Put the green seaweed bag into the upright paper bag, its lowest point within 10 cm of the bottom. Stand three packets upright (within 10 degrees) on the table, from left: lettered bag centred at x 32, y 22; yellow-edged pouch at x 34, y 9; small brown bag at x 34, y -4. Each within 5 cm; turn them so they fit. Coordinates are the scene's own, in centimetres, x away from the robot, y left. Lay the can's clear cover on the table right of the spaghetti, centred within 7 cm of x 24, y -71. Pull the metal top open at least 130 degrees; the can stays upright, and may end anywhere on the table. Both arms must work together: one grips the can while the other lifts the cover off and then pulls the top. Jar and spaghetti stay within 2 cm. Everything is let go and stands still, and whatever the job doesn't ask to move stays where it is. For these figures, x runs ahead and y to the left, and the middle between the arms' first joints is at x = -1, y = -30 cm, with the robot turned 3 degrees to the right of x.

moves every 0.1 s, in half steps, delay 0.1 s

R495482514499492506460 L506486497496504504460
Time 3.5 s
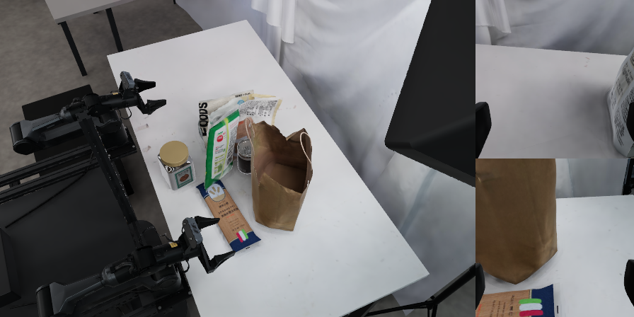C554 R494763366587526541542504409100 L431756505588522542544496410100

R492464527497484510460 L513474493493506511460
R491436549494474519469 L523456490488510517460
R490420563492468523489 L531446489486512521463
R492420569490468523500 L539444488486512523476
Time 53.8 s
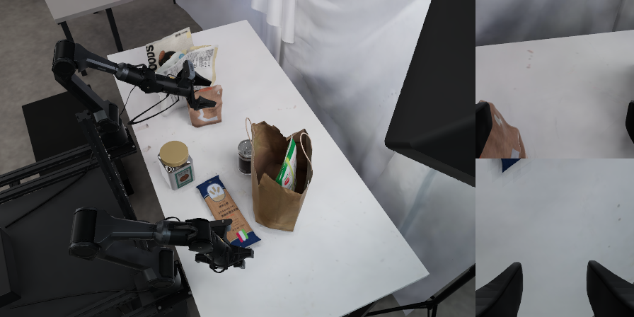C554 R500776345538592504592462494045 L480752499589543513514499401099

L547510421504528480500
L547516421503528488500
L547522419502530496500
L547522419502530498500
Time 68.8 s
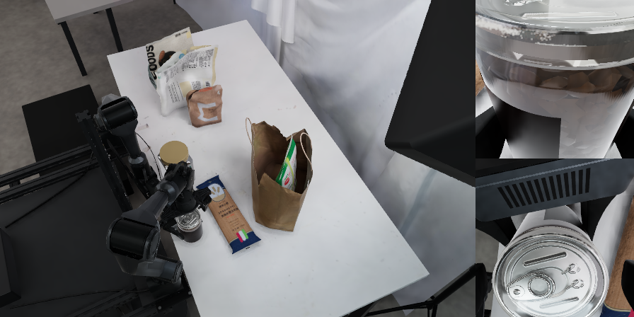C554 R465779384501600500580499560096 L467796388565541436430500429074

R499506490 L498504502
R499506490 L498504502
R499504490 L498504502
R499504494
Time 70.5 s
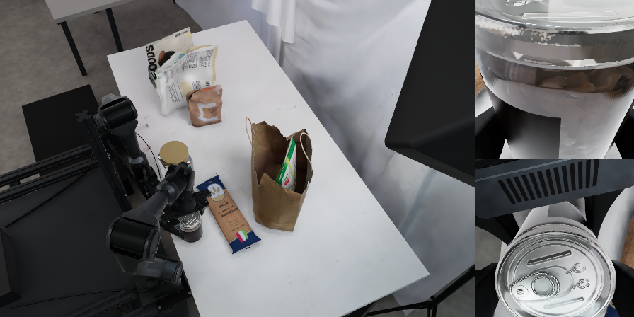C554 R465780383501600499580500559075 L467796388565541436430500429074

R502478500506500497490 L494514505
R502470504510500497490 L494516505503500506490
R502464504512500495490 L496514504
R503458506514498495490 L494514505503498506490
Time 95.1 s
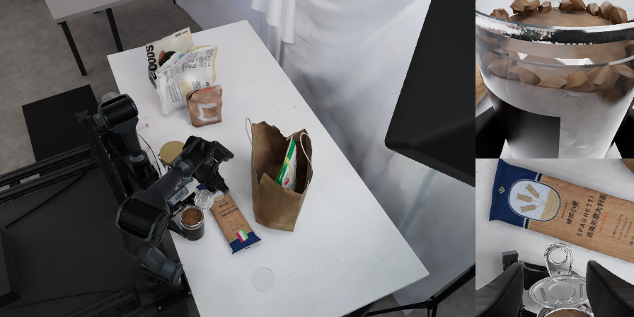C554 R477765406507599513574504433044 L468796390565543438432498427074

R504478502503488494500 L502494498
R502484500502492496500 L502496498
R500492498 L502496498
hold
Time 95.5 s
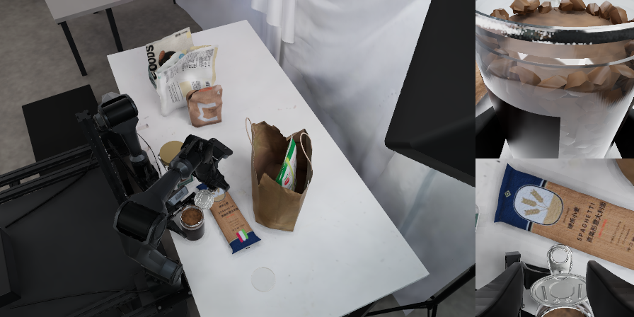C554 R477762407508598516577504436044 L468796390565543438432498427074

hold
hold
R506496483502500496500 L500496500500500500527
R509492465503500494500 L500494500500500500527
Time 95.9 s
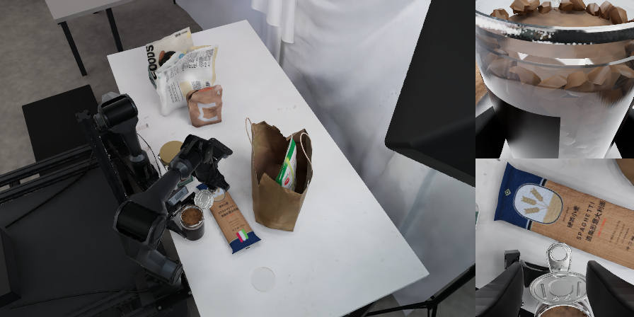C554 R477761406508598516577504437044 L468796390565543438432498427075

R513490447505500491500 L493482509500500498523
R516490440507500489500 L491452509493500493505
R517492442507500489500 L489432509491500489500
R515492450507500489500 L491428507491500487500
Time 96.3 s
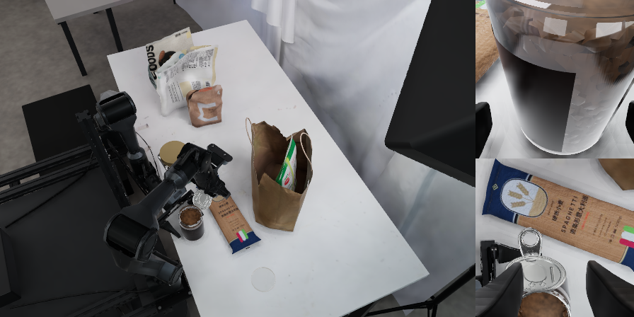C554 R479759398513597519577503437044 L464798394563549440432497426099

R514494458505500491500 L494432503491500487500
R510498475503500494500 L502444496491502487500
R508502481 L504448496493502487500
R506502483502502496500 L503450494493502489500
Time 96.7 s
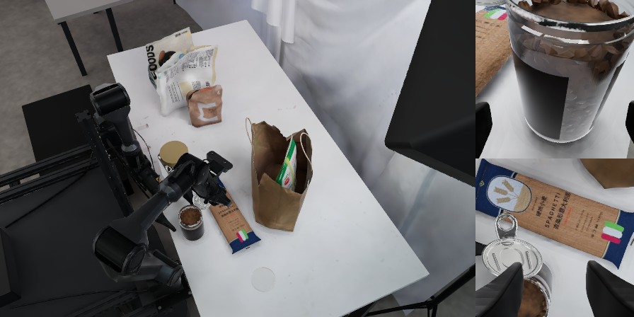C554 R481757392517596522578501437044 L461793397564548440433496426099

R508502481 L503448494493502489500
R506502483504502496500 L503450494493502487500
R506502483 L505450493493502487500
R506502483 L505450493493502487500
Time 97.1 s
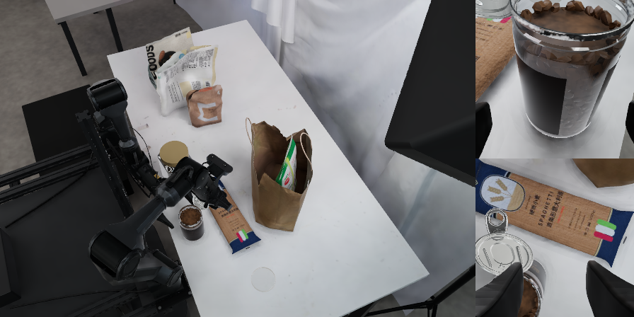C554 R482757389519595523577500437044 L460791398563549440433496426099

R507502485504500498500 L505450493493502487500
R503504492 L507456491493502487500
R500504498 L511460487493502487500
R498504502 L513464487491502487500
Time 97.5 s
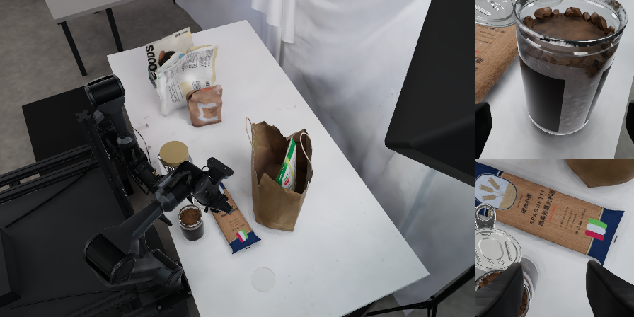C554 R483756387521595524578499437044 L459789399563549440433497426099

R498506504 L513464485491500487500
R498506504 L513464485491500487500
R498506504 L513462485493502487500
R498504502 L515466487493502487500
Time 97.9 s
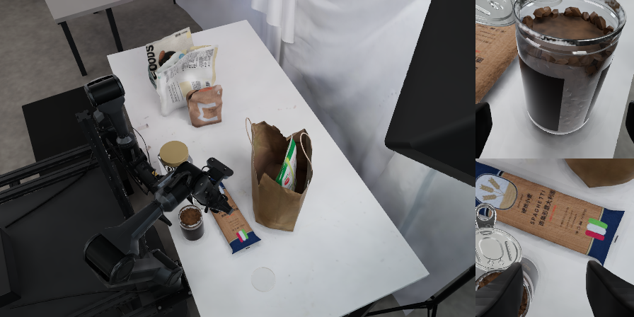C554 R483756387521595524578499437044 L459788399564548440433497426099

L513472489493500491500
L507482491495500494500
L504492496
hold
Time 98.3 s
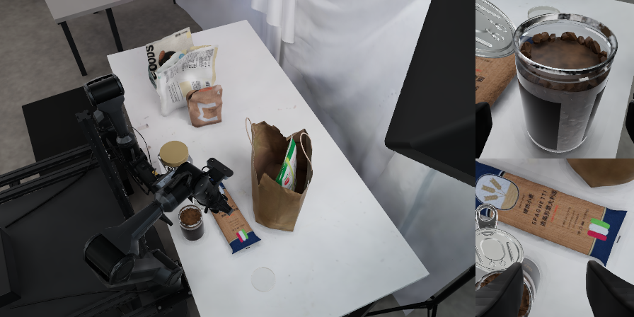C554 R483757387520595525577500437044 L460785398565544438432498427099

hold
hold
hold
hold
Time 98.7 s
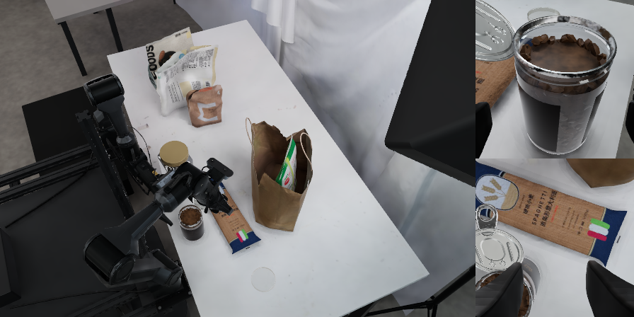C554 R483757387520595525577500437044 L460784397566543438432498427099

hold
hold
hold
hold
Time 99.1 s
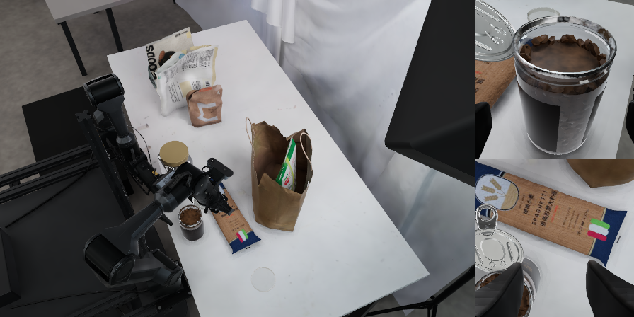C554 R483757387520595525577500437044 L460784397566543438432498427099

hold
hold
hold
hold
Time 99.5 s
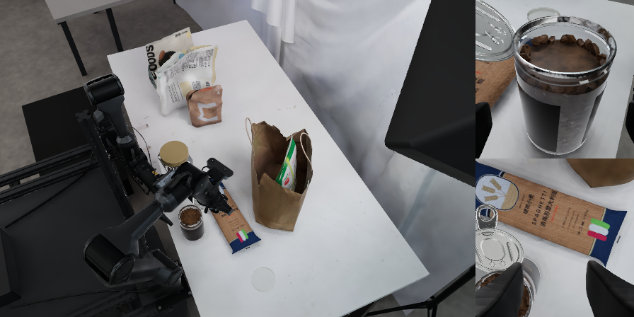C554 R483757387520595525577500437044 L460784397566543438432498427099

done
